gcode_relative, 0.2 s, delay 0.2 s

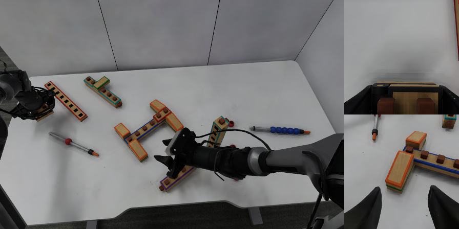R 259 30 103, 42 76 -49, 87 -49 -1, 46. L 461 465 55, 21 20 -96, 63 -77 -2, 63. Camera -3 8 704, 54 -2 -84, -5 -100 -1

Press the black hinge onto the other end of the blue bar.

T1 G91 G1 X0.0 Y0.0 Z0.0 A0.0 B0.0 C0.0 S46.2
T2 G91 G1 X-9.2 Y-51.7 Z5.8 A-0.3 B0.5 C0.1 S22.0
